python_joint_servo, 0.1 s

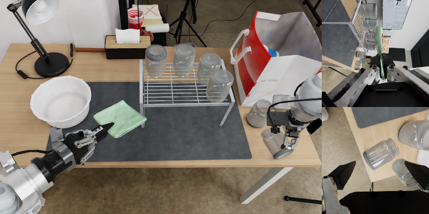R joints 65 37 -109 81 27 -29 -66, 543 -454 134, 14 -16 -98, 96 -24 18, 101. L joints 77 50 -21 -132 157 12 41, 476 103 326, 69 -70 -15, 18 -4 98, 6. Camera 153 14 857, 58 -6 -81, -5 -100 4
right.servo_j([1.135, 0.639, -1.896, 1.414, 0.474, -0.501, -1.147])
right.gripper.move(0.101)
left.servo_j([1.342, 0.873, -0.372, -2.302, 2.747, 0.209, 0.720])
left.gripper.move(0.006)

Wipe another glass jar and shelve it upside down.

right.servo_j([1.163, 0.570, -1.897, 1.493, 0.524, -0.654, -1.046])
left.gripper.move(0.000)
